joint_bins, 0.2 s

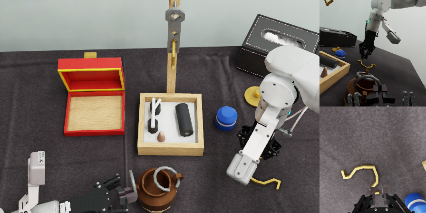R joints 97 28 -128 -66 9 -23 57, 494 -191 49, -3 2 -100, 52 85 0, 15. L joints -47 54 96 -83 -83 -33 -47, 378 68 103, 28 -96 2, -90 -26 34, 7. Camera 89 13 838, 56 0 -83, 1 -100 0

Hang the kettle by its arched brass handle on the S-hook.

128 128 128 128 128 128 128 49 129 126 129 130 151 108 141 0
